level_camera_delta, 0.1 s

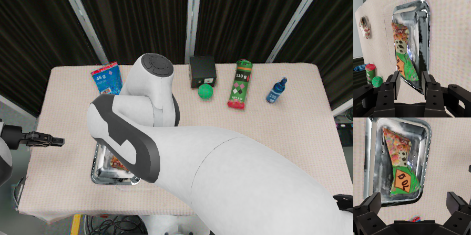R -170 679 264, -41 91 -5, -90 -42 -9, 85. L -401 760 232, 83 56 5, -56 83 6, 30. Camera 879, 1 92 39, 100 -1 0

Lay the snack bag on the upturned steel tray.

done
